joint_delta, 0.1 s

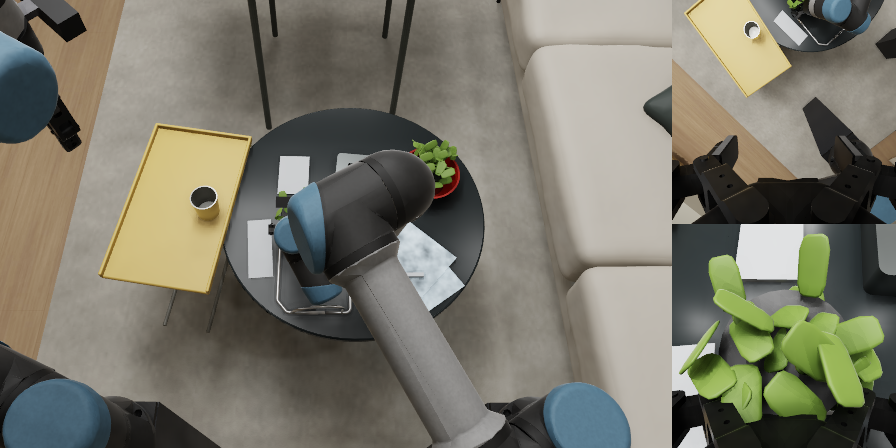R joints -148 -15 94 -195 -105 28, 544 66 11, 50 0 -87, -1 -100 0, 76. L joints -205 -114 98 -74 -89 19, 334 347 703, 0 2 -100, -69 -73 -1, 85. Camera -114 -2 1284, 47 -2 -88, 0 -100 2

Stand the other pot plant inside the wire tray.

R498490507503503499460
